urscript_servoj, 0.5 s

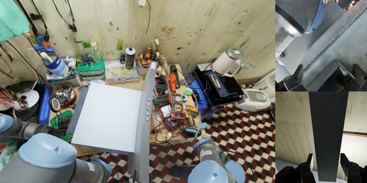R joints 26 -126 -72 -191 54 23, 86 97 404, 84 -37 39, 36 93 9, 52. L joints -38 -101 -112 -139 70 -48, 289 380 235, -30 -95 -13, 71 -13 -69, 87. Camera 122 165 979, 46 -16 -87, -17 -98 9
servoj([0.4601, -2.2047, -1.2551, -3.3292, 0.9390, 0.3953]) # right
rq_move(104) # right
servoj([-0.6696, -1.7661, -1.9523, -2.4272, 1.2185, -0.8364]) # left
rq_move(0) # left

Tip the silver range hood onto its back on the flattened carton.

servoj([0.4428, -2.2405, -1.2025, -3.3620, 0.9067, 0.3696]) # right
rq_move(103) # right
servoj([-0.6612, -1.8258, -1.9463, -2.4068, 1.2254, -0.8200]) # left
rq_move(1) # left
